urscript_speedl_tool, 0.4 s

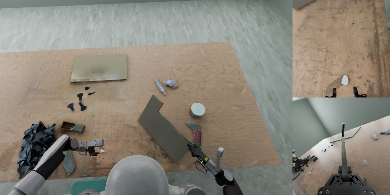R 274 1030 198, -66 1 75, 66 49 57, 14. L -349 1148 191, 37 93 6, 14 1 -99, 44. Camera 1216, 0 89 46, 100 0 0

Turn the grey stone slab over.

speedl(in_tool([-0.090, -0.015, -0.042, -0.31, 0.22, 0.60]), a=5) # right
rq_move(255) # right
speedl(in_tool([0.000, 0.000, 0.000, 0.00, 0.00, 0.00]), a=5) # left
rq_move(91) # left
